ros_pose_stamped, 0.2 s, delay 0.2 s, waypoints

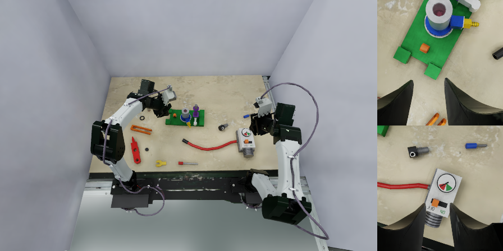R 240 -305 215, 68 24 -70, 35 -94 1, 31. L 385 132 136, 30 -62 -72, -92 -38 -6, 42. Camera -163 8 966, 48 0 -88, -1 -100 -1
right_pose: {position: {x: 0.2400, y: -0.3054, z: 0.2154}, orientation: {x: -0.906, y: -0.163, z: -0.385, w: 0.066}}
right_gripper: {position: 0.0310}
left_pose: {position: {x: 0.3851, y: 0.1323, z: 0.1361}, orientation: {x: 0.765, y: -0.526, z: 0.323, w: 0.183}}
left_gripper: {position: 0.0425}

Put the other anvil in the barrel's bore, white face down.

right_pose: {position: {x: 0.2402, y: -0.3057, z: 0.2157}, orientation: {x: -0.906, y: -0.164, z: -0.386, w: 0.064}}
right_gripper: {position: 0.0307}
left_pose: {position: {x: 0.3395, y: 0.1738, z: 0.1348}, orientation: {x: 0.759, y: -0.525, z: 0.316, w: 0.219}}
left_gripper: {position: 0.0429}
